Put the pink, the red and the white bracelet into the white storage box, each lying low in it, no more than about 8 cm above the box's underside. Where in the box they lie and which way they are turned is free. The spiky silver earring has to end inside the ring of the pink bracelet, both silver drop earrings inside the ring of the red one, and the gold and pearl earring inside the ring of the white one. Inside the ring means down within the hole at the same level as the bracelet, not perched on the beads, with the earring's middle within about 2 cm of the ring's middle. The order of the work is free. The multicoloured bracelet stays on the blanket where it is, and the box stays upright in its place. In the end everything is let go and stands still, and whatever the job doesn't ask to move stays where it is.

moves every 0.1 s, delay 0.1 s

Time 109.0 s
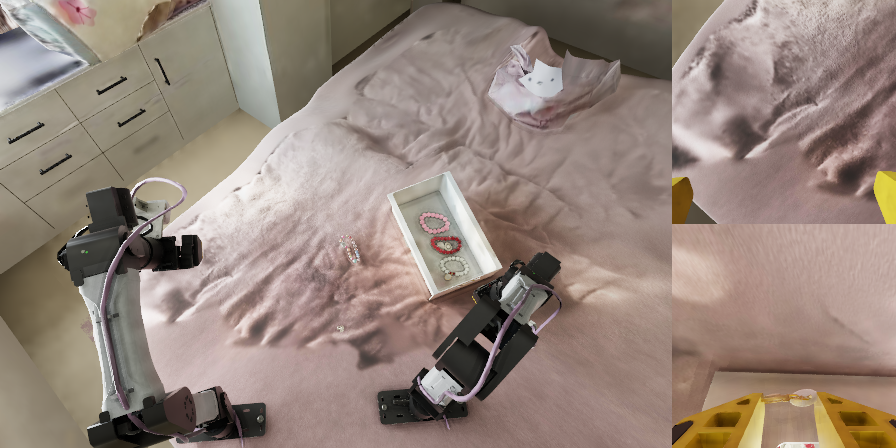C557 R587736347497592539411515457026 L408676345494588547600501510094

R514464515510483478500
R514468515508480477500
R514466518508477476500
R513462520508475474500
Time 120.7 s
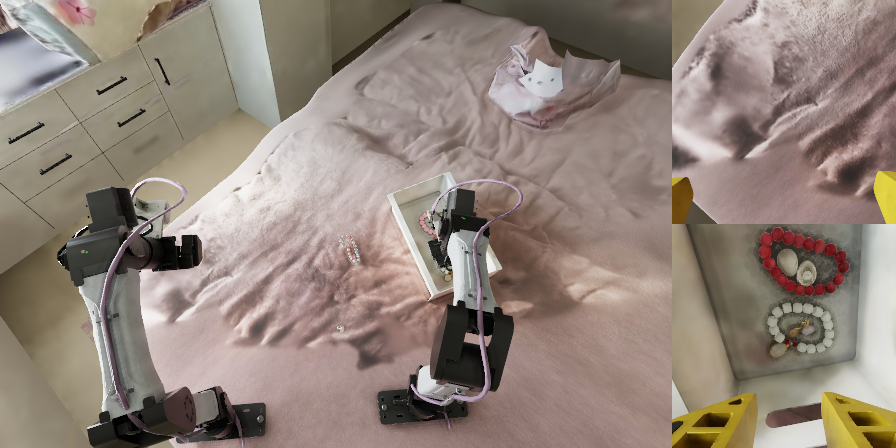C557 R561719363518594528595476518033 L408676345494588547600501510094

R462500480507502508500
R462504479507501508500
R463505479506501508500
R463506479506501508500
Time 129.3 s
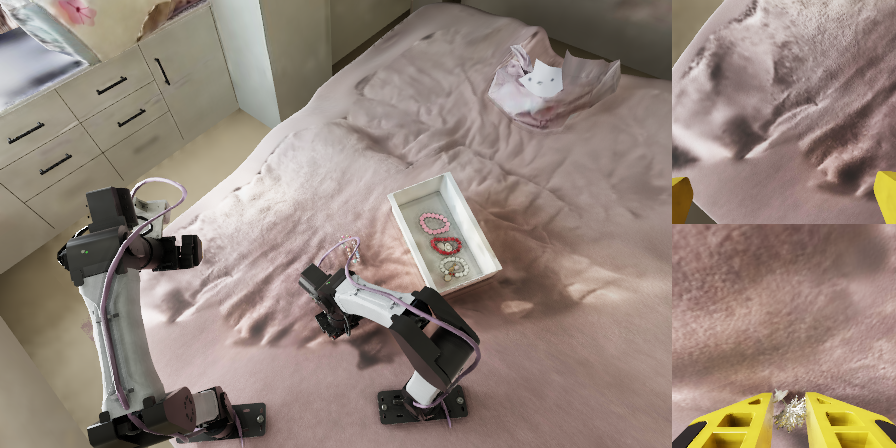C557 R495747328501600499584500554016 L408676345494588547600501510094

R500500500500500500495
R500500500500500500507
hold
hold
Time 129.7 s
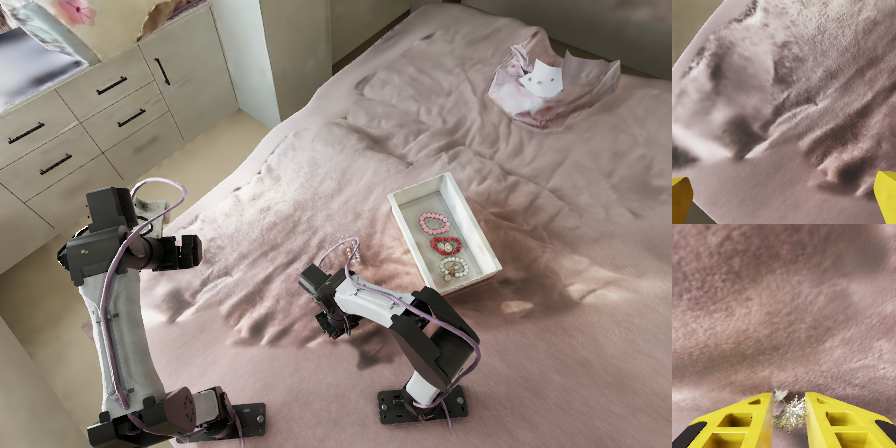C557 R495747328501600499584500554016 L408676345494588547600501510094

hold
R500489500504500504500
R499478501507500508500
R502466503513501513500
R505460505517501516500
R514464509518503515500
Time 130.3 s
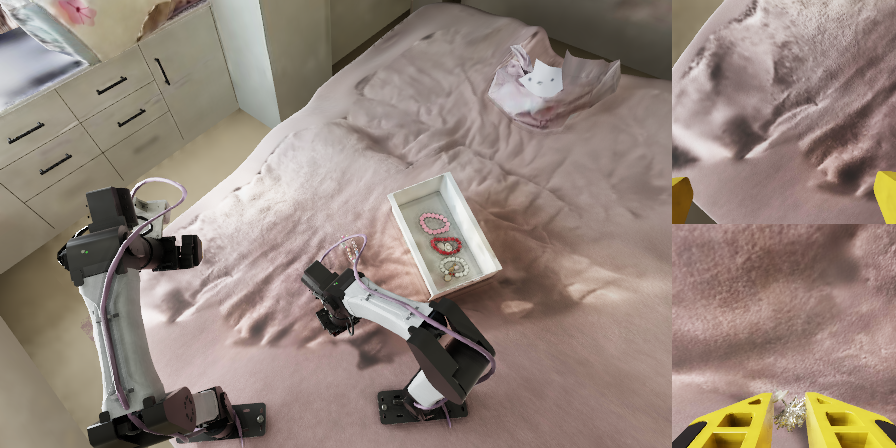C557 R495740329492599508585503553016 L408676345494588547600501510094

R518469515517506514500
R523477522516509511500
R524480526515510509500
R525485528514510507500
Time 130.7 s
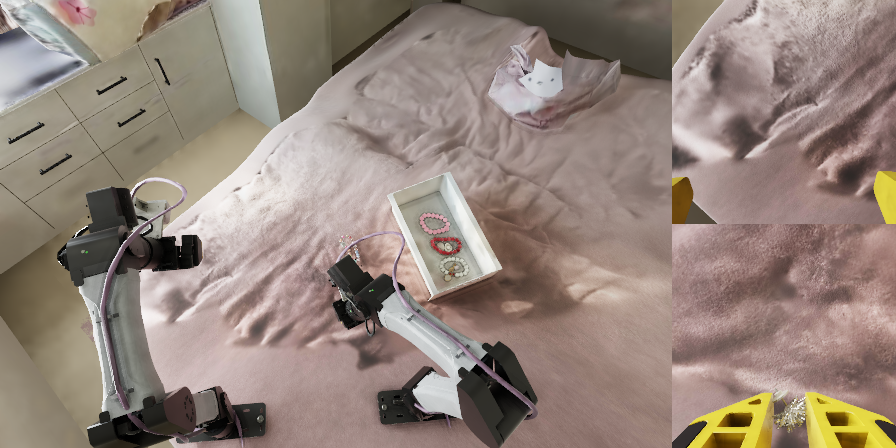C557 R503728336479594527590507543016 L408676345494588547600501510094

R525487530513510505500
R526489531513511504500
R526489532512511503500
R527489532512510502500
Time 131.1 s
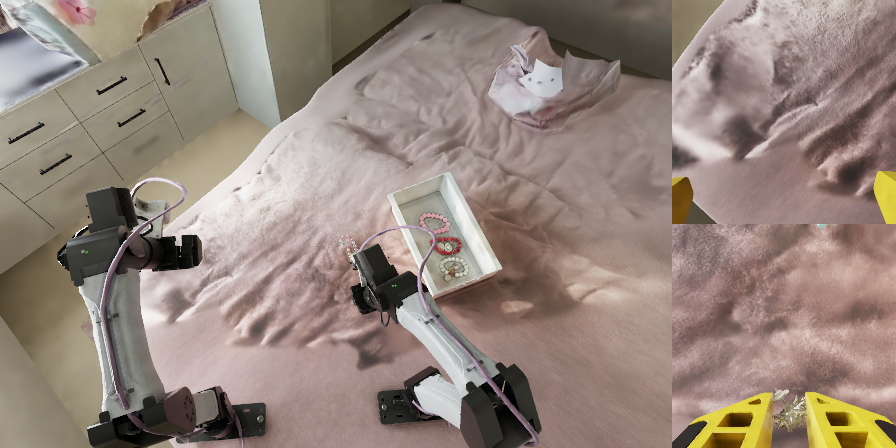C557 R511725344481591537595507531016 L408676345494588547600501510094

R526488533511510501500
R526487534511509500500
R526486537511509500500
R526483540512508499500
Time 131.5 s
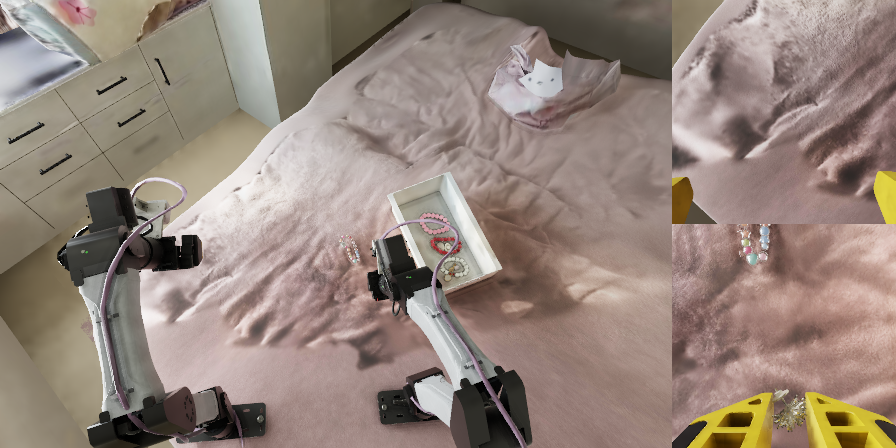C557 R521724352487589544598506518016 L408676345494588547600501510094

R526480541513508499500
R527480541513507498500
R528480541512507498500
R529480541512506497500
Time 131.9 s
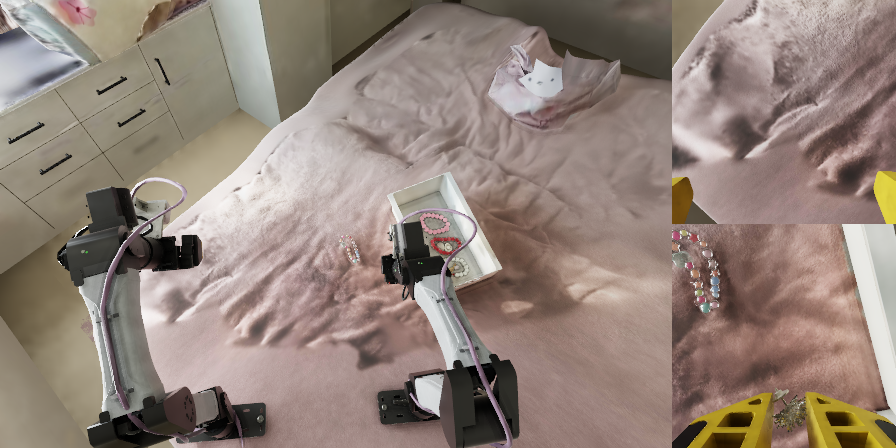C557 R531722361493587549600504507016 L408676345494588547600501510094

R529480541512505497500
R529480540512505496500
R530480541512505496500
R530481541512504496500
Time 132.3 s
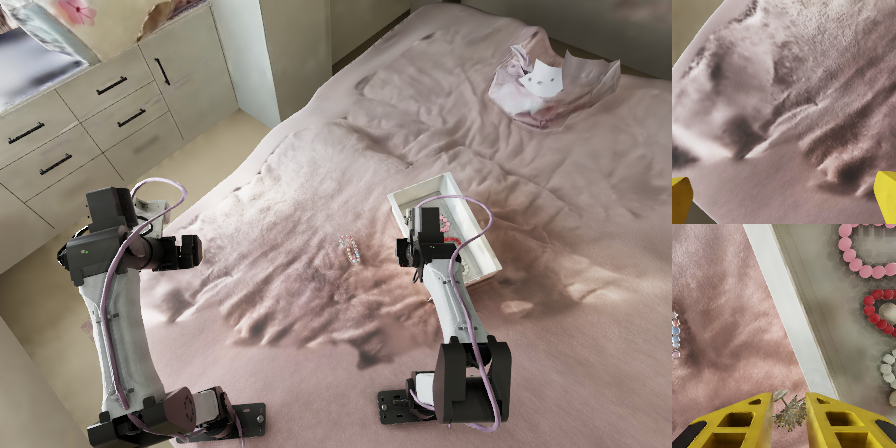C557 R541719371499584554600502498016 L408676345494588547600501510094

R531482542512504495500
R531486542510503495500
R529489542509502495500
R528496542507502495500
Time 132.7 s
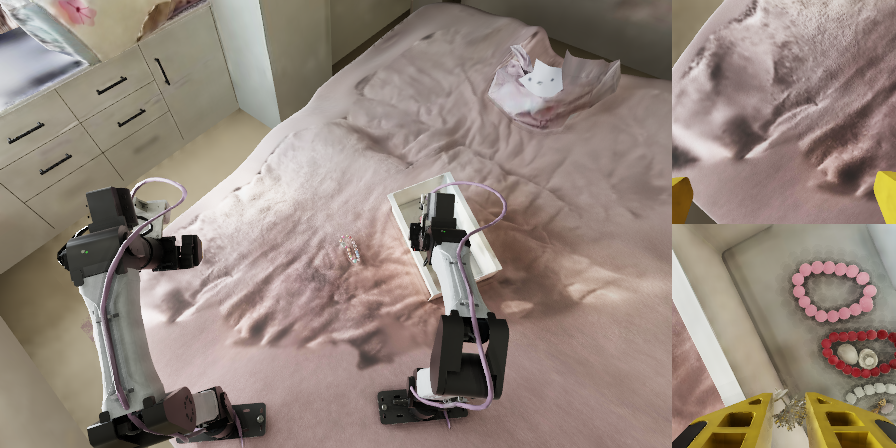C557 R551718382505582557600499492016 L408676345494588547600501510094

R526501539505501495500
R518499531505500496500
R514502526504499496500
R510503523503498497500
